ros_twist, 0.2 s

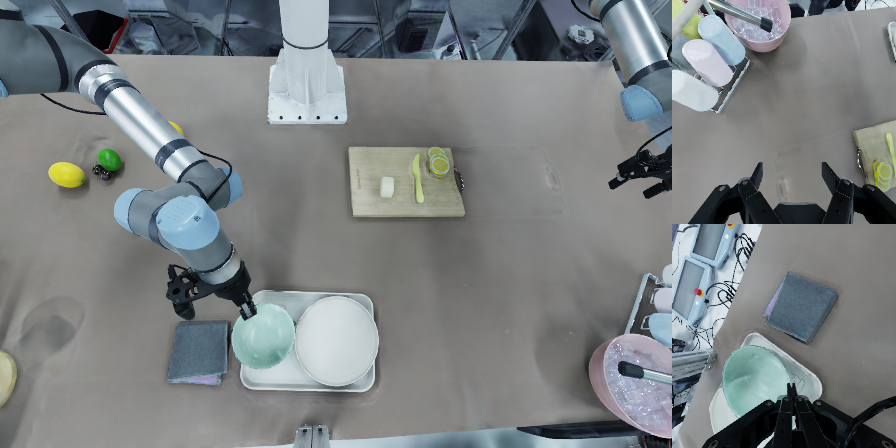R 731 -139 89, 27 14 -95, -84 -46 -30, 2. L 526 736 218, 7 -14 -99, -23 -97 12, 87. Camera 857 2 808, -41 8 -91, 6 100 6

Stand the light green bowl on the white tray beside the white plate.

right_twist: {linear: {x: 0.000, y: 0.001, z: -0.035}, angular: {x: 0.00, y: 0.00, z: 0.00}}
right_gripper: {position: 0.000}
left_twist: {linear: {x: 0.000, y: 0.000, z: 0.000}, angular: {x: 0.00, y: 0.00, z: 0.00}}
left_gripper: {position: 0.088}
